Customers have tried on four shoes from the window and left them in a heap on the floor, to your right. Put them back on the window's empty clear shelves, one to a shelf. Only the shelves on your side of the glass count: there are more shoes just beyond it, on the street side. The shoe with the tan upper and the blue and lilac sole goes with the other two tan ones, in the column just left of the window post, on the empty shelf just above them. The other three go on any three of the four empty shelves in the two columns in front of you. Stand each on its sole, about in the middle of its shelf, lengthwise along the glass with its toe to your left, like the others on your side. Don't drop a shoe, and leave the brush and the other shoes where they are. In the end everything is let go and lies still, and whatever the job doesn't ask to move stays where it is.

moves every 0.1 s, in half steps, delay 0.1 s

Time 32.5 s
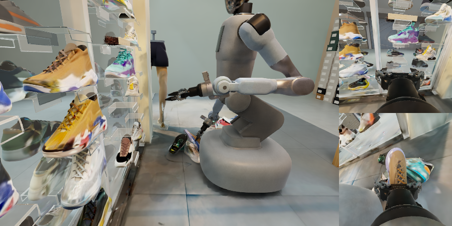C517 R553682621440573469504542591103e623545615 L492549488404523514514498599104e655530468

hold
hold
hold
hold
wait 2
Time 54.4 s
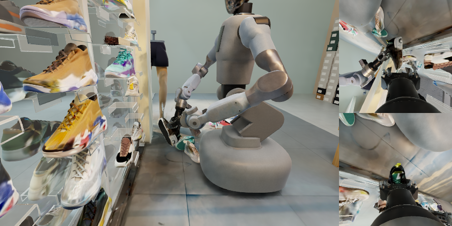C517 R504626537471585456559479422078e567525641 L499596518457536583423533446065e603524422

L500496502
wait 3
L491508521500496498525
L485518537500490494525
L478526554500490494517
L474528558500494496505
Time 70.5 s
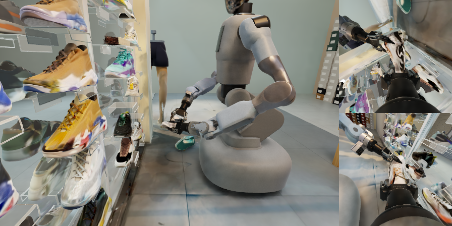C517 R506605532454559433411472537071e610537637 L494599515429517568474584452034e615532433

L500498502500500500467
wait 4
R500502500502500500533
R500502500502500500533
R500500500500500500529
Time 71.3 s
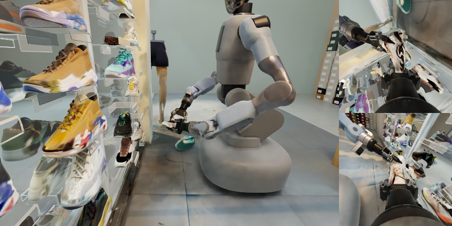C517 R506604532454558433411472537092e610537637 L495599516429518568475584452034e615532433

R502504502500500500511
R502504502
R502506502
R502504502
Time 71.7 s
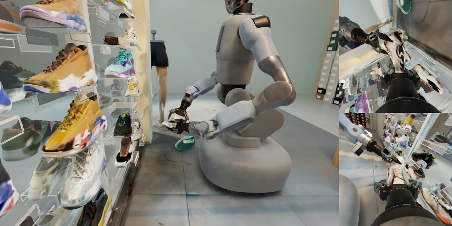C517 R505604532454558433411472537103e610537637 L495599516429518568475584452034e615532433

R502504502
R513486519
R524470534
R532468562504502498500
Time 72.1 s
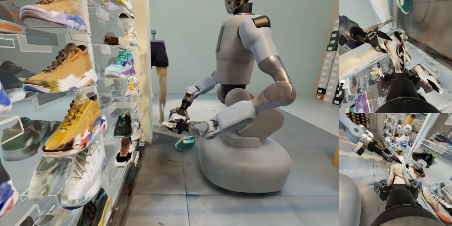C517 R508602536454559434411472537103e612534640 L495599516429518568475584452034e615532433

R537472578504502496500
R528522590511506491500 L487478487508496499490
R517564595517510487500 L476456474514492497490
R515586597519512483500 L461428453522486494490
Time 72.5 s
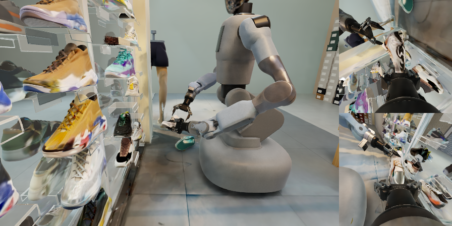C517 R514606553455566440411475538103e617526649 L492595513428515567477587456034e616531432

R515588605521514483500 L452412441528482492490
R517586607521514483500 L447400432530480492490
R519584607519512483500 L447398428532480492490
R522582611521512483500 L447400424532480492490
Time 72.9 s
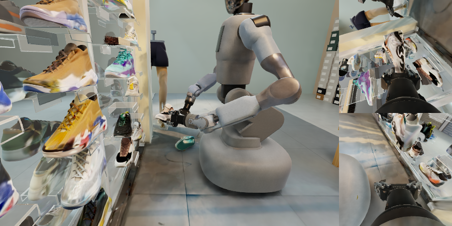C517 R517623573460579454412480543103e618524651 L482576500419506559489596475034e618529429

R524580611521512483500e504500500 L447406424531480490490
R524576609519512483500e504502498 L455418431528482492490
R526576610521514483500 L462428441522486494490
R530574612521514483500 L475452456516490495490
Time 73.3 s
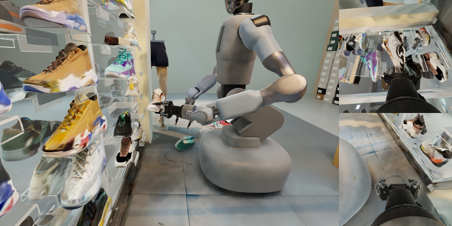C517 R523640596467590470414485548103e618524651 L472559486413501549498600495034e620526427

R530568610519512483500 L482464467512492497490
R532568614521512483500 L493484484506496498490
R532566614521514483500 L498494494
R534564608521512485500
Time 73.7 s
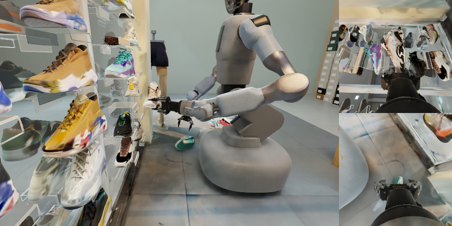C517 R530654618477596486417488554103e616525650 L470555482411499546499600500034e621526427

R533566600519512485500
R521570573513510489500
R507574550509506491500
R500562522504502496500
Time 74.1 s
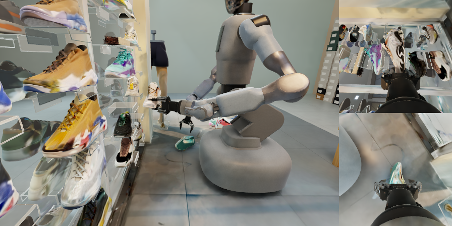C517 R535668633485599497419489558103e611529647 L470555482411499545499600500034e621526427

R495546508
R494524506
R496508502
R494498500
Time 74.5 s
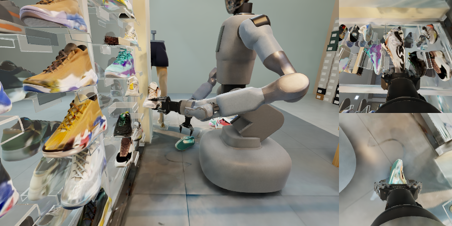C517 R535674635486599498419490558103e608532643 L470555482411499545499600500034e621526427

R494498498
R494498498
R494498500
R496498500
hold
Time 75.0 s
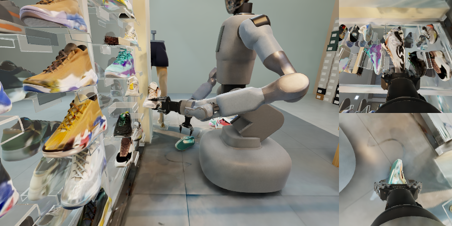C517 R534674635485599498419489558103e606533643 L470555482411499545499600500034e620526427

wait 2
R494518498502498496500 L476502500498496500490
R488536497503498492500 L452502497496492498490
R487548493503498492500 L430498497498490498490
R492550499503496490500 L422496499498492500490
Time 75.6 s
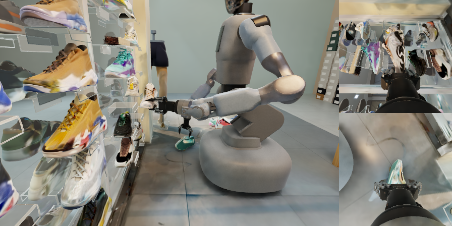C517 R531679633488599499418491556103e601536639 L462555482409502542501600498034e616529429

R498548504503498492500 L420496500
R496544506502500494500 L420498500
R504542506 L420500500
R505540508 L420500500
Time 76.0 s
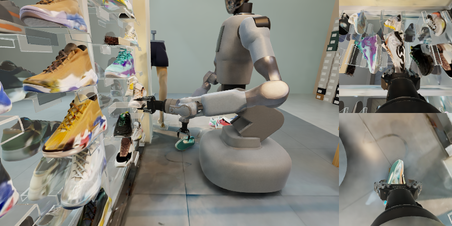C517 R530688633492600499417494555103e590540630 L447555482408502540501600498034e603534433

R505536508 L422500499
R507534508 L422500499
R507520508 L436504500
R509508507 L450508499
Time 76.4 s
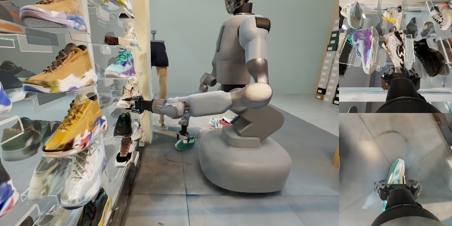C517 R530694633493600500417494555103e584542624 L432555482408501540500600498034e592536437

R506502506 L474516500
L488516501
L496512502
L498504502
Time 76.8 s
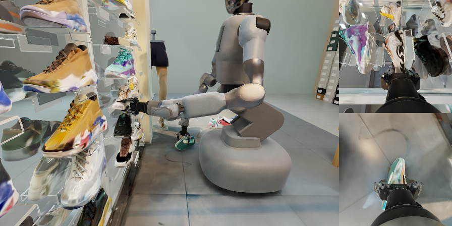C517 R530694633493600500417494555103e583542623 L429557481408501540501600498034e587537439

L498504502
L498504502
L498504502
L498504502
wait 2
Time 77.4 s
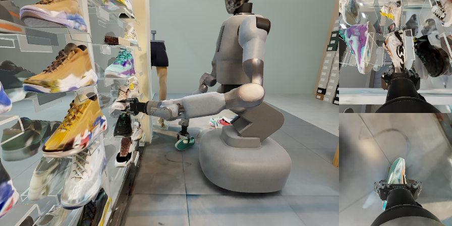C517 R530694633493600500417494555103e583542623 L429557482408501540500600498034e587537439

hold
R500500500500500500460 L500502502500500498528
R500500500500500500460 L500502500500500498528
R500500500500500500460 L502502500500500500523
R498500500502500502460 L502500500500500500508
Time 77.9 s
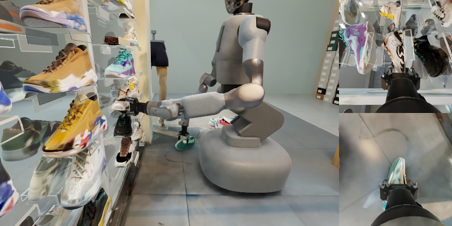C517 R531694633494600500417495555080e583542623 L429557482408501540501600498059e587537439

R498500500502500502460 L500502500
R498500500500500500460
hold
hold
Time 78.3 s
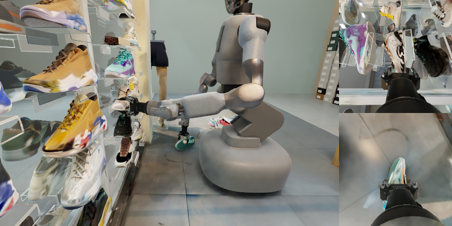C517 R531694633494600500417495555080e583542623 L429557482408502540501600498060e587537439

hold
hold
L525498488
L551498478
R498474500 L578500465
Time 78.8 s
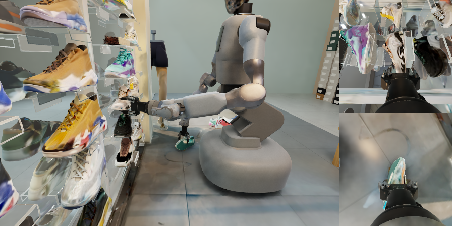C517 R531694633494600500417495555080e585541626 L433557480408502540501600498060e592536437

R498446500 L591498460
R492418497 L597496459
R485404483496498506490 L600496463
R460398473499496516490 L596484503496502502500
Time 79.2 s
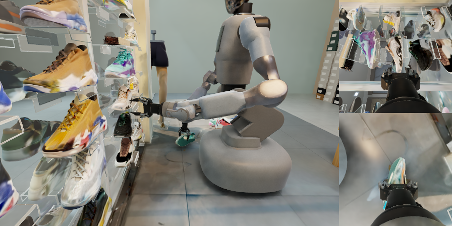C517 R531680636494600502417494556080e595537636 L452556472408502540501600498060e607531429

R444398470504494522490 L593474540492504501500
R417402458504490534490 L572456589490506501500
R401406457507490542490 L550450613488506501500
R403408457509490543490 L543442631490508501500
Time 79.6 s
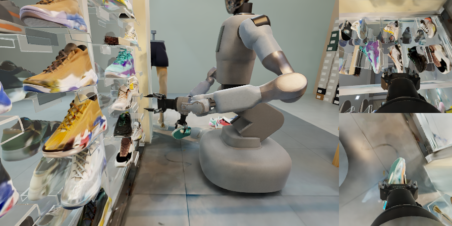C517 R516661631472596506418473551080e606532644 L466550485409505541501599490060e619526427

R405406455509490543490e539504491 L543448631488508499500
R409400456509492543490e537506487 L543446631488508501500
R413396454509492541490 L541444631490508501500
R420392451509492539490 L539442630490508501500
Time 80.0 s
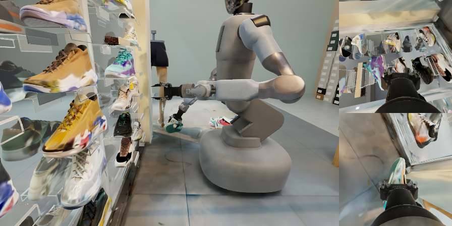C517 R498642623444582511427445542080e612532643 L474542511411512544502598479060e618529430

R422388451509492541490 L539440630490508503500
R428386451509492539490 L541440627490508503500
R435386452509492537490e522514474 L541444625492508501500
R438380448509492539490e526518470 L534448610492506501500
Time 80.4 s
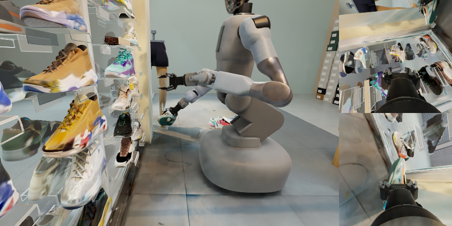C517 R483620615423562513444424532080e616533641 L482533535413516546502595470060e612536438

R446380448507492540490 L529456594494506500500
R452376449509492537490 L521466569496506502500
R456374447509492537490 L516474551496504502500
R462372441507492538490e516518465 L508486526
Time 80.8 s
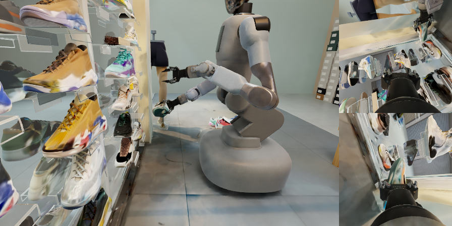C517 R474595605408538512465409523080e618535637 L487527549414518548501594465060e606542446

R466372444507492538490e517522459 L505490512
R472370448507494538490
R476370450508494535490
R482368441508492535490
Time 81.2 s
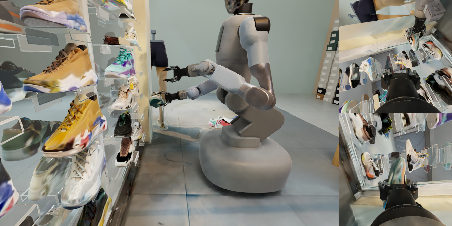C517 R469571594401514508488402515080e620539631 L487526551414518548500594466060e605543448

R486364439509492537490e507522455
R492370440507494538490e512524445
R500378448504494536490
R503400458506494528490
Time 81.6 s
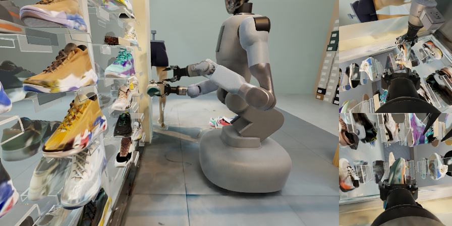C517 R467547582401488503512401509080e620542624 L487526551414518548500594466060e605543448

R501412462506496524490e502514466
R504426468504498522490e509516457
R506436476501498518490
R503462488501498510490
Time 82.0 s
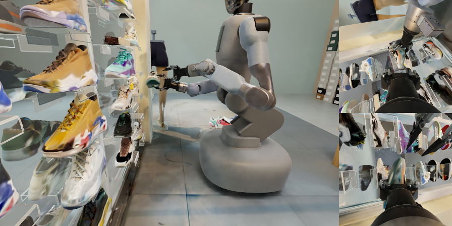C517 R468533575403474500526403506080e620544620 L487526551414518548500594466060e605543448

R502478496
R500486500
R500488500
R500488500e503502492
R500488500
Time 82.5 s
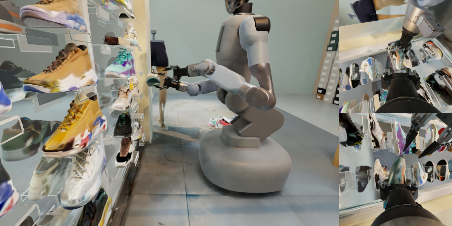C517 R468532574404473499527404506080e620544619 L487526551414518548500594466060e605543448

R500492502
hold
hold
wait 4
L481506511502500502529
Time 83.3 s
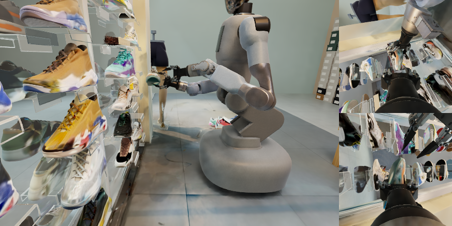C517 R468531574404472499528404506080e621544618 L487526551414518548500594466060e604543449

L462512525504500506529
L444520534504500506520
L438524536504500506506
L438518534
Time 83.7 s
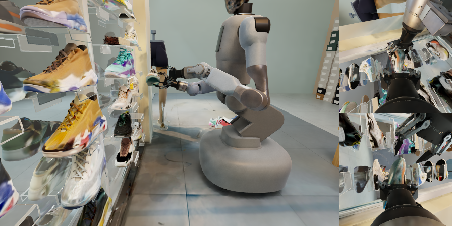C517 R468531574404472499528404506080e621544618 L478527557414512549495595469088e599546454

L442518530
L450508526
L459508521e451498511
L479506512e466496498
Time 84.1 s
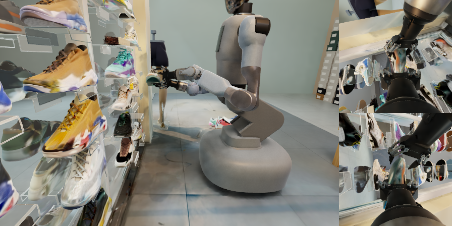C517 R468531574404472499528404506080e621544618 L468530562414512549496595469088e592547460

L490502505
L498504500
L498504498
hold
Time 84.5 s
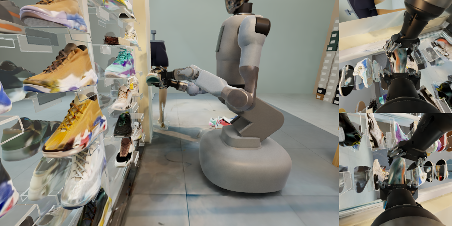C517 R468531574404472499528404506080e621544618 L467530563414512549495595469088e589547460

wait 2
L500502500500500500460
L500500500500500500460
L500500500500500500460
L500500500500500500460
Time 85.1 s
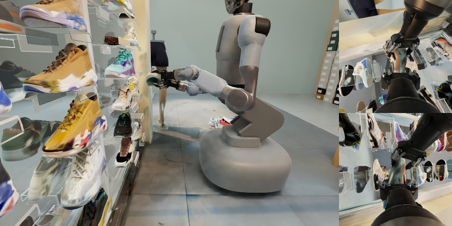C517 R468530574404472499528404506079e621544618 L467530563414512549495595469054e589547460

R500502500500500500460 L500500500500500500460
R500502500500500500460 L500498500500500500460
R500502500500500500460 L500498500500500500460
hold
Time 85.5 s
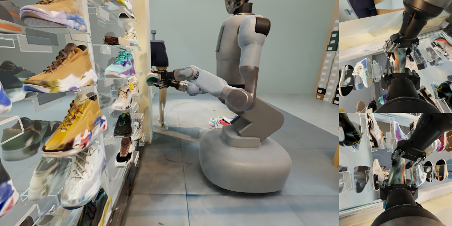C517 R468530574404472499528404506079e621544618 L467530563414512549495595469053e589547460

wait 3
R500500500500500500526
R500500500500500500526
R500500500500500500522
R500502500502500498508
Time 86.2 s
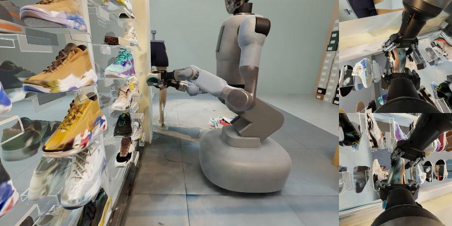C517 R468530574404471499528404506102e621544618 L467531563414512549496595469054e589547460

hold
hold
hold
hold
